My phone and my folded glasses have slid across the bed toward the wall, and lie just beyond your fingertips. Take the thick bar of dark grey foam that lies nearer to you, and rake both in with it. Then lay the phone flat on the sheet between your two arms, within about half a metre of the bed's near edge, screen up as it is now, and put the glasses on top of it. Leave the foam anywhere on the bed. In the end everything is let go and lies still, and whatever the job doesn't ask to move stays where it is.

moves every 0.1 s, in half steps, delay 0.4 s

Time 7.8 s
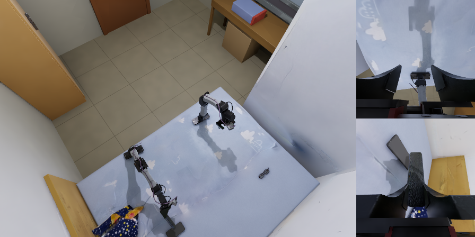C564 R476980249544532416488409459036 L608933436521588458412499453087

R521494464478500504490
R512464480480500500490
R506440488480500496490
R506436488480502494490
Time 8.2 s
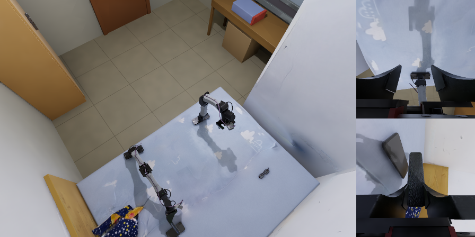C564 R485990238540530414514405473036 L608933436521588458412499453087

R506436488482502494490
R506438488480502492490
R506446490482502492490
R506462494486500494490
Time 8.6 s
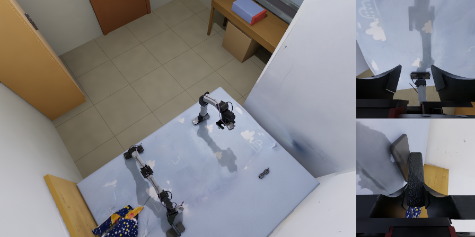C564 R486993236540531414517405474036 L608933436521588458412499453087

R508464494486500492490
R508468496488500492490
R508474496490500492490
R506484500494498494490
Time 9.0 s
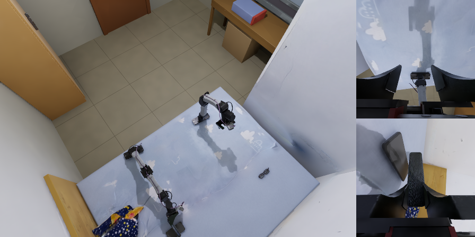C564 R485989236539528412517404477036 L608933436521588458412499453087

R504494500
R504504502
R504510504
R502510504
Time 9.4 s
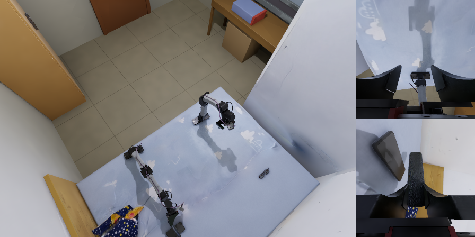C564 R486985235539522411514403482037 L608933436521588458412499453087

R502512504
R502512504
R500510502
R500504502
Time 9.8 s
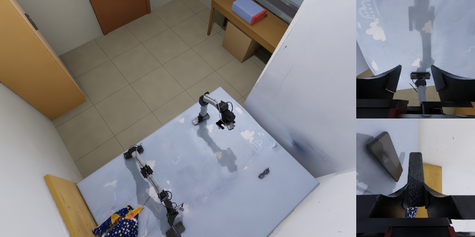C564 R486984234540521411513402483037 L608933436521588458412499453087

hold
hold
R500496500
R502494500
R500494500
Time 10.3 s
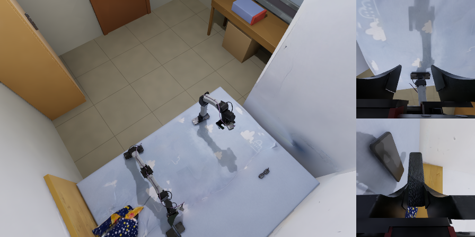C564 R486986235540522411514403482037 L608933436521588458412499453087

R496518496498502500490
R492542494496506500490
R490566494498506500490
R486594494502506504490
R484610500508506508490
R484604502510506510490
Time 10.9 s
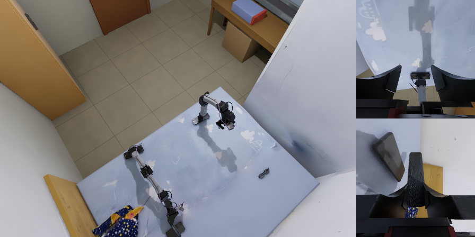C564 R486986235540521411514402483037 L608933436521588458412499453087

R484588502510506508490
R482604504514506512490
R482600504514506512490
R480596506516504514490
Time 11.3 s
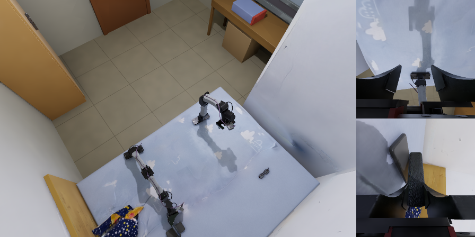C564 R486996235540523411514403482037 L608933436521588458412499453087

R463634529528506523490
R447672549541508531490
R439664561543508533490
R435656569547508537490
